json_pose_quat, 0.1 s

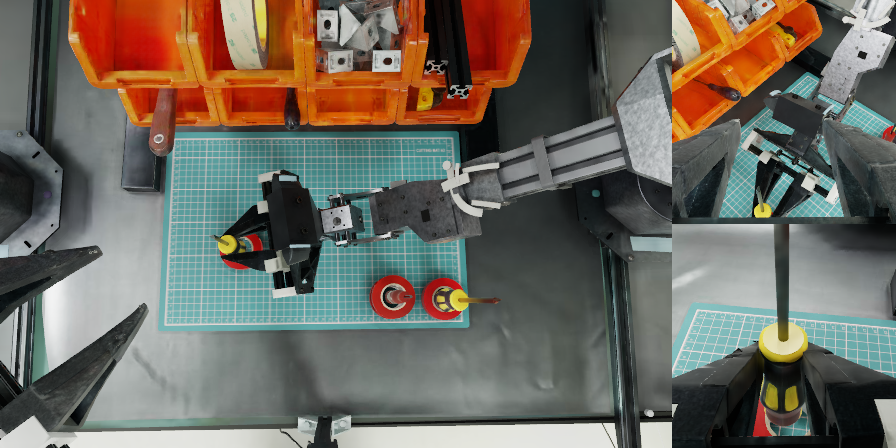R -77 115 97, -13 92 -36, 99 14 1, 19. L -141 138 383, 62 -69 -38, -75 -66 -1, 45. Camera -146 -6 678, 16 -2 -99, -2 -100 2
{"right": {"position": [-0.077, 0.115, 0.097], "rotation": [0.423, -0.539, -0.625, -0.375], "gripper": 0.019}, "left": {"position": [-0.141, 0.138, 0.383], "rotation": [0.225, 0.757, -0.342, 0.509], "gripper": 0.045}}

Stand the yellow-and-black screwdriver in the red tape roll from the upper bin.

{"right": {"position": [-0.073, 0.117, 0.100], "rotation": [0.427, -0.546, -0.616, -0.375], "gripper": 0.000}, "left": {"position": [-0.141, 0.137, 0.382], "rotation": [0.223, 0.757, -0.342, 0.510], "gripper": 0.047}}
